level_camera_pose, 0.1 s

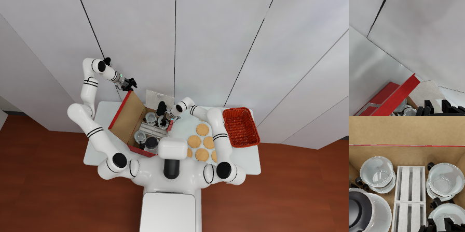R -75 1228 582, -40 91 12, 26 -1 97, 21. L -234 964 681, 32 90 29, 78 -42 47, 22. Camera 1355, 1 89 46, 100 -1 0
R481807395460591512526499597021 L442741420532590529578458547022

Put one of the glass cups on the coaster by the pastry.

R480812395460591511525500597021 L442741420531590529578458547022
